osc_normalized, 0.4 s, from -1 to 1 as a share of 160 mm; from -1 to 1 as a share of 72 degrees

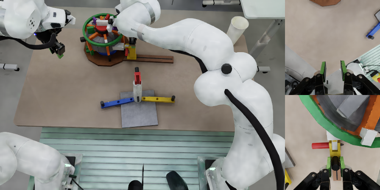R 571 47 126, -1 -1 -100, 100 -3 -1, 17. L 402 354 267, -1 0 -100, -58 -81 0, 38. Camera -150 0 1036, 44 0 -90, 2 -100 1

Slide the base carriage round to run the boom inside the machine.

[0.001, 0.011, -0.002, 0.003, -0.003, -0.001, -0.01, 0.000, 0.000, 0.000, 0.000, 0.000, 0.000, 0.07]
